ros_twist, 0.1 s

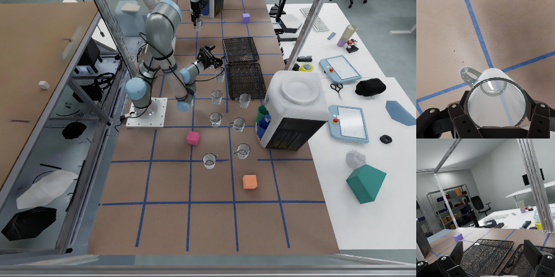R 493 -107 278, 70 71 -1, 67 -67 -33, 87. L 317 487 130, 0 0 -100, -34 -94 0, 73. Camera 432 -1123 1004, -2 48 -88, 100 0 -2

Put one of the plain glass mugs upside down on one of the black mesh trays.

right_twist: {linear: {x: 0.001, y: -0.003, z: -0.002}, angular: {x: 0.00, y: 0.00, z: 0.00}}
right_gripper: {position: 0.087}
left_twist: {linear: {x: 0.000, y: -0.005, z: 0.000}, angular: {x: 0.00, y: 0.00, z: 0.00}}
left_gripper: {position: 0.033}
